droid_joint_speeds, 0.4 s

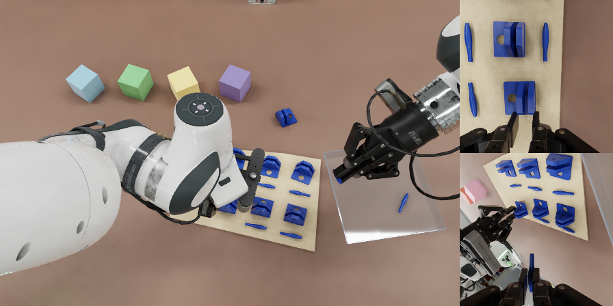R joints -9 10 35 -138 66 121 -11, 324 -146 182, -40 75 -53, -37 -66 -65, 8. L joints 85 -31 -141 -128 -35 146 73, 318 105 40, -2 2 -100, -98 21 3, 18. Camera 2 13 876, 46 7 -88, 5 -100 -5

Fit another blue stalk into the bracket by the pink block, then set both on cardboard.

[0.10, -0.09, 0.16, -0.07, -0.21, 0.45, -0.43, 1.00, 0.02, -0.01, -0.03, -0.02, -0.05, 0.04, 0.04, 1.00]
